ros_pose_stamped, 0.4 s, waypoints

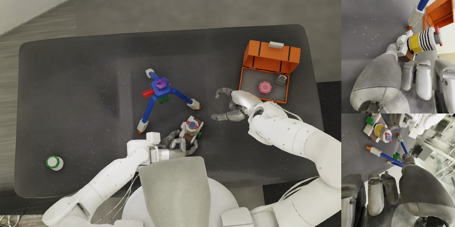R 410 -167 210, -2 67 -74, -91 30 30, 68, tips -57 -58 199, -54 -137 198, -23 -77 97, -4 -81 91, 15 -88 82. L 360 -59 27, 76 -56 -31, -59 -81 2, 59, tips -51 65 200, -50 137 199, -21 75 100, -1 76 94, 18 83 84. Camera 75 26 1538, 24 -2 -97, -10 -100 0
right_pose: {position: {x: 0.4099, y: -0.1674, z: 0.2095}, orientation: {x: -0.506, y: 0.784, z: 0.308, w: 0.185}}
right_gripper: {position: 0.0679}
right_thumb: {thumb_x: -0.0567, thumb_y: -0.0580, thumb_z: 0.1990}
right_index: {index_x: -0.0538, index_y: -0.1368, index_z: 0.1979}
right_middle: {middle_x: -0.0231, middle_y: -0.0775, middle_z: 0.0969}
right_ring: {ring_x: -0.0036, ring_y: -0.0806, ring_z: 0.0908}
right_little: {little_x: 0.0154, little_y: -0.0876, little_z: 0.0819}
left_pose: {position: {x: 0.3603, y: -0.0594, z: 0.0273}, orientation: {x: 0.772, y: -0.245, z: 0.555, w: 0.190}}
left_gripper: {position: 0.0591}
left_thumb: {thumb_x: -0.0509, thumb_y: 0.0647, thumb_z: 0.2000}
left_index: {index_x: -0.0503, index_y: 0.1373, index_z: 0.1995}
left_middle: {middle_x: -0.0205, middle_y: 0.0753, middle_z: 0.1005}
left_ring: {ring_x: -0.0010, ring_y: 0.0760, ring_z: 0.0944}
left_little: {little_x: 0.0182, little_y: 0.0828, little_z: 0.0844}

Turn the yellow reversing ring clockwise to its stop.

right_pose: {position: {x: 0.4242, y: -0.1802, z: 0.1908}, orientation: {x: -0.679, y: 0.674, z: 0.225, w: 0.183}}
right_gripper: {position: 0.0706}
right_thumb: {thumb_x: -0.0564, thumb_y: -0.0589, thumb_z: 0.1990}
right_index: {index_x: -0.0537, index_y: -0.1367, index_z: 0.1979}
left_pose: {position: {x: 0.3604, y: -0.0593, z: 0.0273}, orientation: {x: 0.772, y: -0.245, z: 0.554, w: 0.190}}
left_gripper: {position: 0.0431}
left_thumb: {thumb_x: -0.0511, thumb_y: 0.0641, thumb_z: 0.2000}
left_index: {index_x: -0.0500, index_y: 0.1365, index_z: 0.1995}
left_middle: {middle_x: -0.0206, middle_y: 0.0753, middle_z: 0.1004}
left_ring: {ring_x: -0.0010, ring_y: 0.0761, ring_z: 0.0943}
